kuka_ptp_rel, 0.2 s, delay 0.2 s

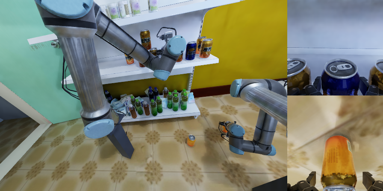R joints 94 15 102 -251 -104 15, 469 -386 92, 68 -20 -71, 28 96 0, 88. L joints -133 -104 -122 10 147 -212, 465 176 793, 89 31 -33, 33 -94 0, 74. Camera -261 41 997, 70 37 -61, 34 -92 -17

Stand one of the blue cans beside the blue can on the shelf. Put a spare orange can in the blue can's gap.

R: PTP_REL {A1 0.00, A2 0.00, A3 -0.17, A4 0.17, A5 0.00, A6 0.00}
L: PTP_REL {A1 0.09, A2 -0.08, A3 0.02, A4 0.14, A5 -0.07, A6 0.10}
L: GRIP(73.4)
